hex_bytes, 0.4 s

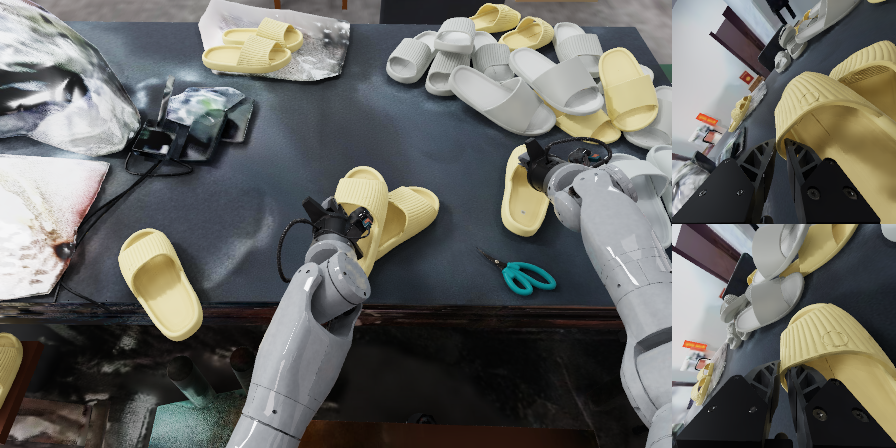R 396 694 671, -5 53 85, 52 74 -43, 7. L -1 675 542, 4 38 92, 63 71 -32, 8. Camera 771, 0 81 59, 100 0 0

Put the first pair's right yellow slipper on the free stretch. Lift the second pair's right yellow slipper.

7F985E83B800800800FFF7E383381C8008177FAFFF
